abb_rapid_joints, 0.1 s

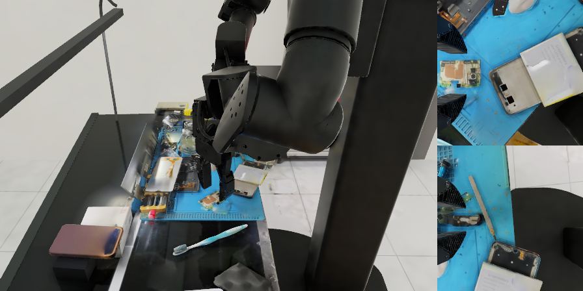R joints -30 -39 89 -113 65 -7 78, 162 -84 36, 0 -6 -100, 0 100 -6, 31. L joints -18 45 -80 -118 -61 33 -73, 183 121 34, 0 0 -100, -73 69 0, 56. Camera 117 812 611, 7 -84 -54, -100 -9 0
T_ROB_R: MoveAbsJ [-30.5,-39.2,89.2,-112.7,64.8,-7.1,78.0], vmax, fine, tool0;
T_ROB_R: g_MoveTo 31.2;
T_ROB_L: MoveAbsJ [-17.7,45.2,-80.3,-118.0,-60.6,33.1,-73.0], vmax, fine, tool0;
T_ROB_L: g_MoveTo 56.5;

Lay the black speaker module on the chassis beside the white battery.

T_ROB_R: MoveAbsJ [-30.3,-38.9,89.2,-112.0,64.9,-6.9,77.9], vmax, fine, tool0;
T_ROB_R: g_MoveTo 30.4;
T_ROB_L: MoveAbsJ [-17.7,45.1,-80.4,-117.4,-60.5,32.9,-72.5], vmax, fine, tool0;
T_ROB_L: g_MoveTo 57.2;
